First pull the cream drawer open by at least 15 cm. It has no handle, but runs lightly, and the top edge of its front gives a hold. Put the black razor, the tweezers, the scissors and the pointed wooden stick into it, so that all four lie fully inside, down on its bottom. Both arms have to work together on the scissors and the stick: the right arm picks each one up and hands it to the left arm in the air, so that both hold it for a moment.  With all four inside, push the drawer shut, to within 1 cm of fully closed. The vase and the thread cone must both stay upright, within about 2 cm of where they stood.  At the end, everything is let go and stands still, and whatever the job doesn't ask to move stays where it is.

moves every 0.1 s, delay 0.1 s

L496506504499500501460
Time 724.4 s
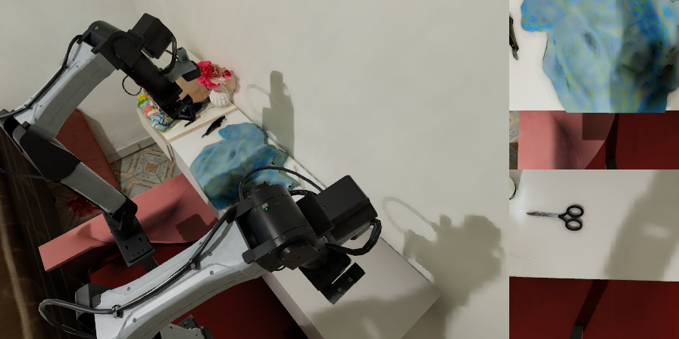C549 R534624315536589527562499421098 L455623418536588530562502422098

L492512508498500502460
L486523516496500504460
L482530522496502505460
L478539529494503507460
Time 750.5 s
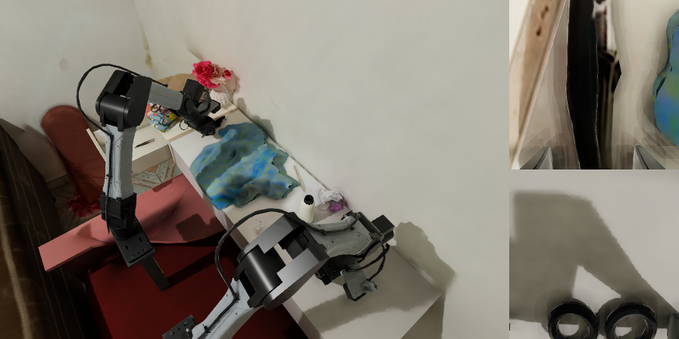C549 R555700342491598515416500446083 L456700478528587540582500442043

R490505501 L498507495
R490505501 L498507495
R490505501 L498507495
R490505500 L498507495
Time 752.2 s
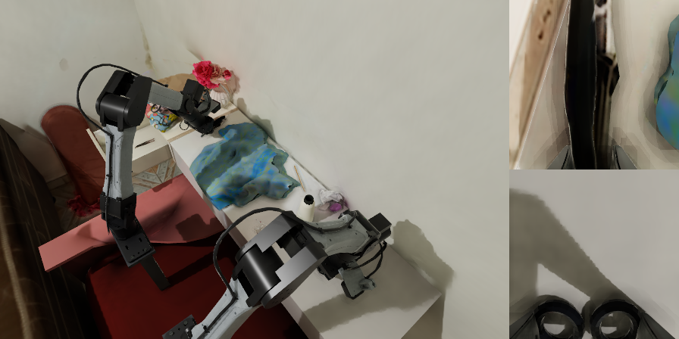C549 R554700343491598515417501445051 L456700479528587541582500442022

R494477494 L490498486
R491460495499499501490 L485488478
R497443500501498496490 L481476473
R498437514504496492490 L476467474
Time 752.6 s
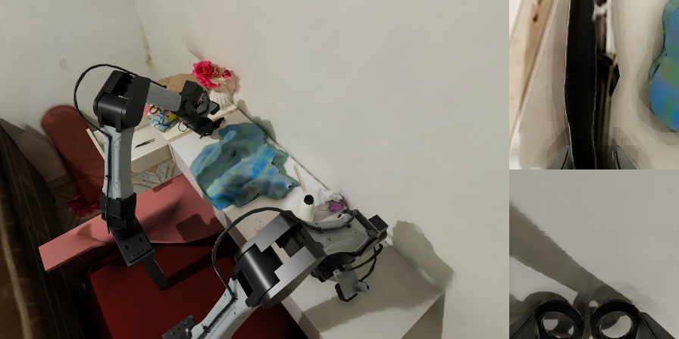C549 R546698339480598509418488445051 L455700474528588538582500442022

R498436525507493488490 L474459481502503498490
R484448536507489489490 L463459487506504497490
R473460542506487491490 L457460491508507496490
R466466546506485492490 L449465488508509496490
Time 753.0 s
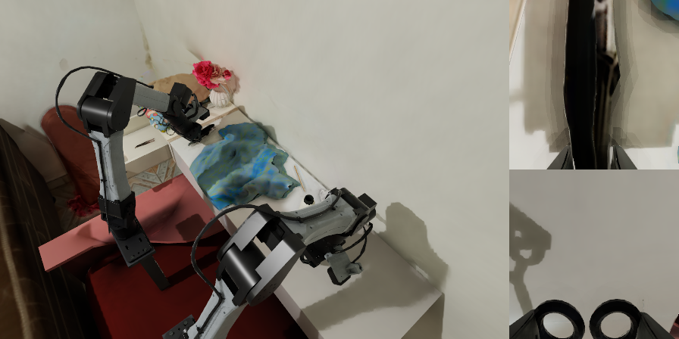C549 R538687347481598508424491436051 L444697463526591532581497442022

R463469546505485493490 L444468486508512496490
R462469546505486494490 L442470483508514496490
R463468547506487494490 L443470483510516496490
R465468550508487493490 L444470484511517496490
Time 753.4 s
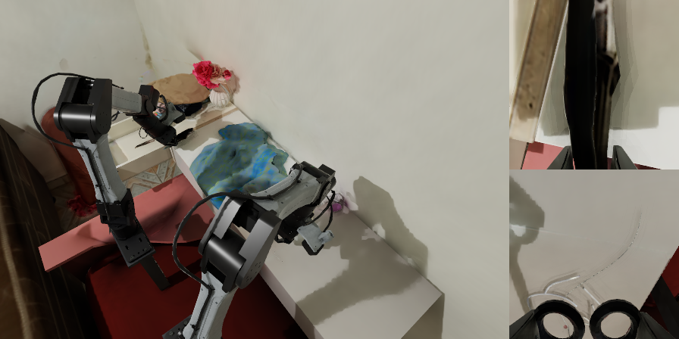C549 R520684360480598504439490421051 L424695455529592528579494439022

R464471550507487494490 L445471484511518497490
R462475550506486496490 L449472488512518497490
R463480550505486497490 L452472492514517498490
R468484544504489497490 L457473503515516499490
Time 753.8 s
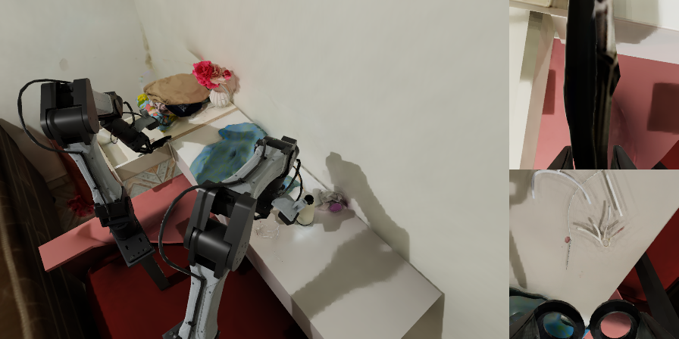C549 R503679375481598503456494410051 L405694445535591522573489432022

R474484540505491497490 L458474512516514500490
R484483532505494497490 L462479523514512500490
R491483526505496498490 L464484528512510500490
R500485517505499498490 L468488542512508500490
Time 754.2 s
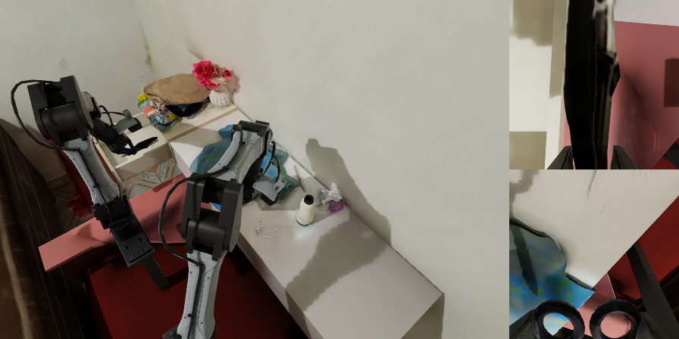C549 R491678385481598500469494405051 L392694444539590522566490425022

R505486512505500498490 L471490550511506500490
R507486509505501498490 L476498551510504500490
R507486509505501498490 L479504547509502499490
R507486509505501498490 L485514536509501499490
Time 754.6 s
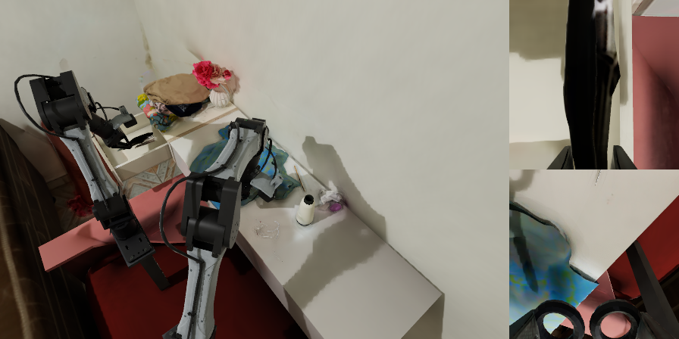C549 R490678386481598500470494405051 L384699455540589521562491422022

R507486509505501498490 L487521530510501500490
R506489507504501498490 L492529521509501499490
R505493503 L495536515507501499490
R505496501 L498531509505501498490
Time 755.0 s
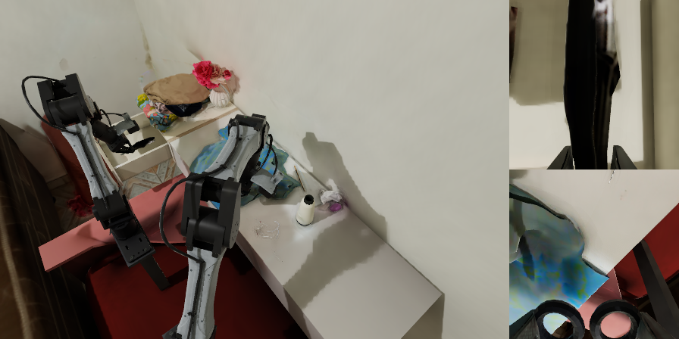C549 R491676388482598503470498405051 L381713462539589525561495421022

R504497500 L499523505504501497490
R502497500 L498512508505501498490
R502498500 L497507510507501499490
R502498500 L497498510506501499490
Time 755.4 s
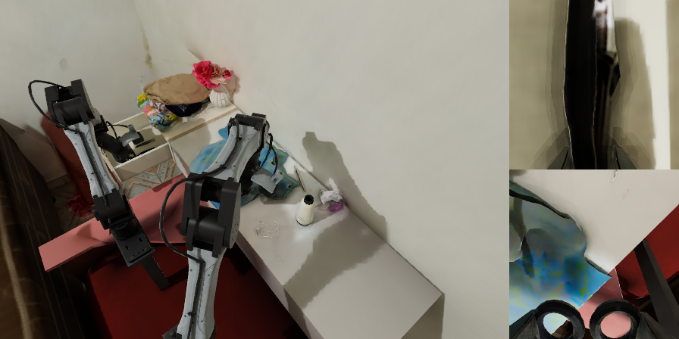C549 R491675389482598504470498405051 L381725461539589524561494421022

R502498500 L497496507505501499490
R502498500 L497496505504501499490
R501498500 L497496505504501499490
L497496505504501499490
L497496505503501499490
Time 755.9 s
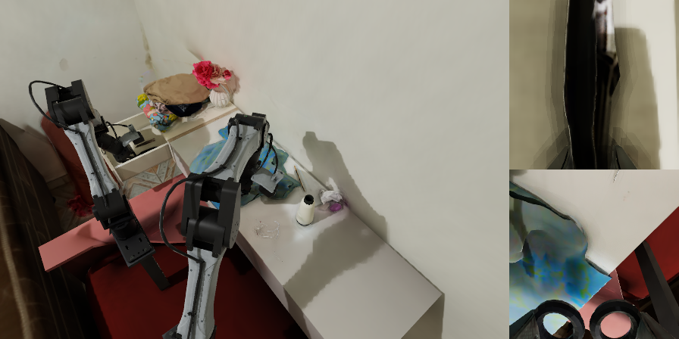C549 R491675389483598504470498405051 L381726462540588526561495421022

L497496504503500499490
L497496504
L497496504
L497496503
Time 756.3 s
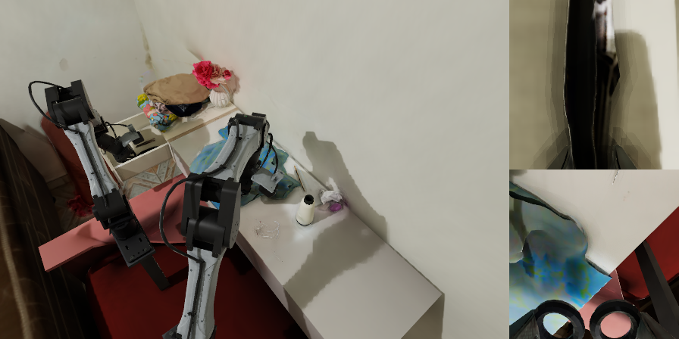C549 R491675389483598504470498405051 L381726463541587527561496421022

L497497503
L498497503
L498497503
L498497503
L498497502
L498497502
L499497502
L499497503
L499497503
L499497503
L499498502
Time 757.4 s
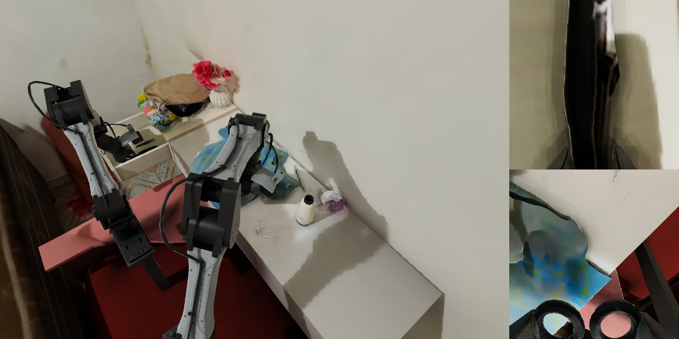C549 R491675389483598504470498405051 L381725463541587528561497421022

L500498501
L500498501
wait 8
L500499501500500500517
L500499501500500500517
L500499500500500500514
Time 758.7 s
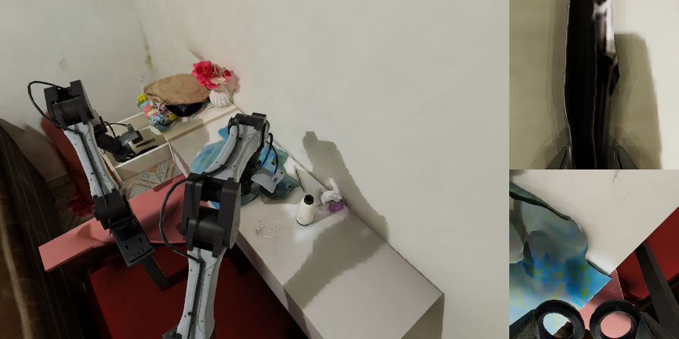C549 R491675389483598504470498405051 L380725463541587528561497421030

hold
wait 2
L498491503502500501500
L496481508505500503500
L496467508505500503500
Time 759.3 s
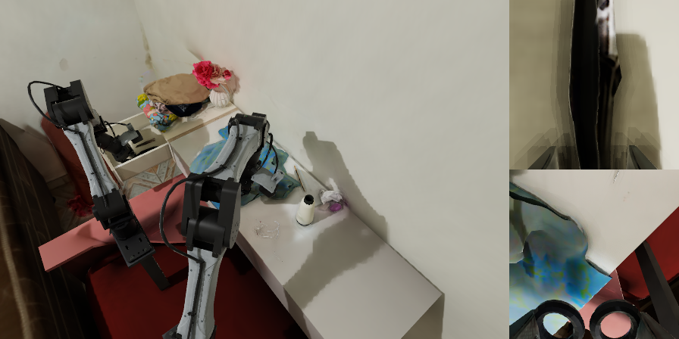C549 R491675389483598504470498405051 L380724464540587529561498421037

L497457506504500502500
L500447500501500500500
L502439498499500500500
L507439498500500500500
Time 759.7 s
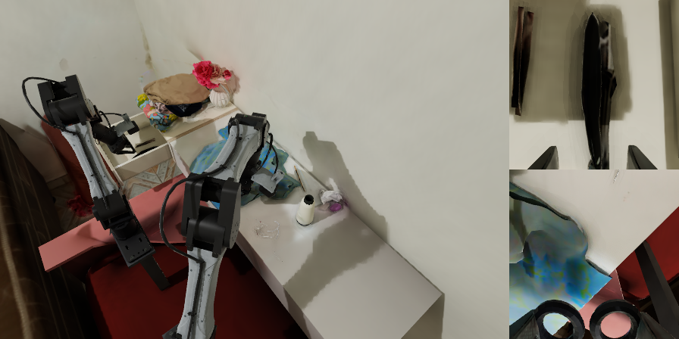C549 R491675389483598504470498405051 L380711464540587529561498421037

L512442498501500501500
L524452492
L537459487
L550468478500503499495
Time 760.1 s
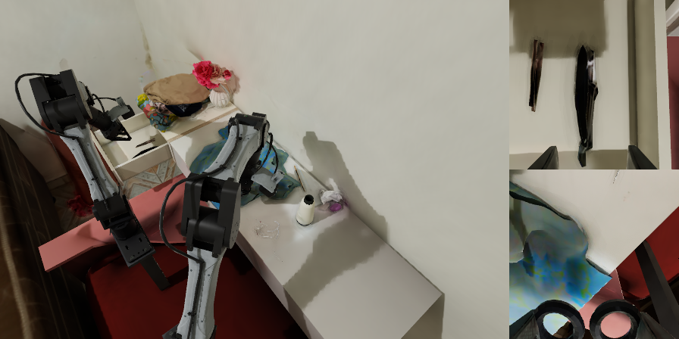C549 R491675389483598504470499405051 L384691462539587530562500421037

L557477467497505497495
L557486460496509495500
L557490456497513494500
L557493454498517492500
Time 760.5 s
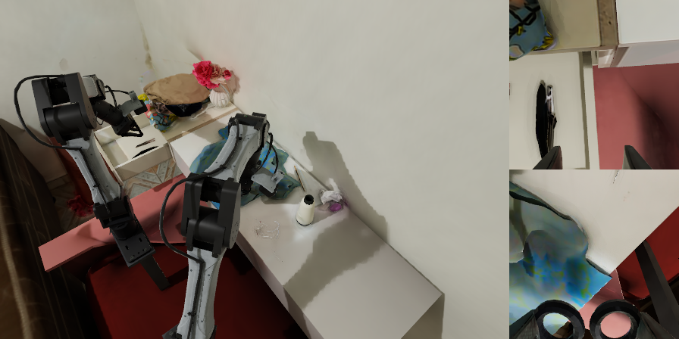C549 R491675389483598504470499405051 L401681454542586528556500417033

L558494452499520491500
L558495452500522491500
L558495451501523490500
L558494450501524490500
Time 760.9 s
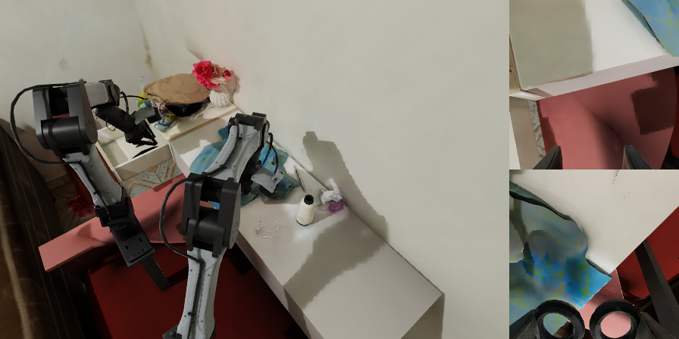C549 R491675389483598504470499405051 L419677439552584518539496408033

L557494450501524490500
L557494449501524490500
L556495449500523490500
L555495447498523490500
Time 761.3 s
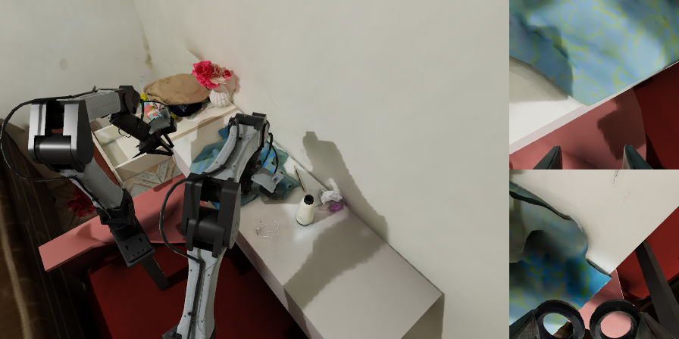C549 R491675389483598504470499405051 L437674425561579506514497401033

L554495447497522490500
L552495448496520491500
L550495451496519491500
L543497457495515492500
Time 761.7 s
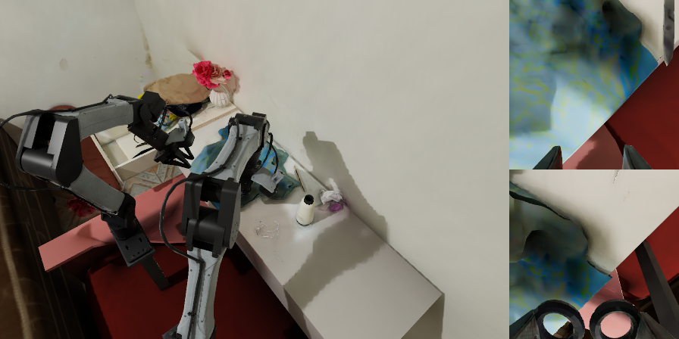C549 R491675389483598504470499405051 L456670410567574491486500401033

L536499461494513494500
L526501469494509496500
L520502474494507497500
L511504483495504499500
